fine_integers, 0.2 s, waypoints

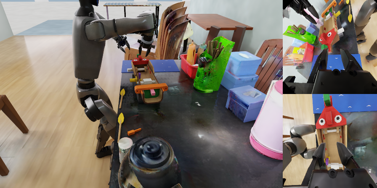R 257 -17 177, -7 35 -93, 93 -33 -19, 29. L 221 164 151, 14 -86 -48, -76 22 -61, 31. Camera -124 -886 519, 33 78 -54, 92 -39 0
25690,-1741,17661,-23103,-15799,-2032,2913,22136,16374,15119,11371,-21822,13780,3065

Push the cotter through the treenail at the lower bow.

24326,-5262,18079,-23289,-14857,-1316,2928,21449,14954,15288,10157,-21610,15276,3174
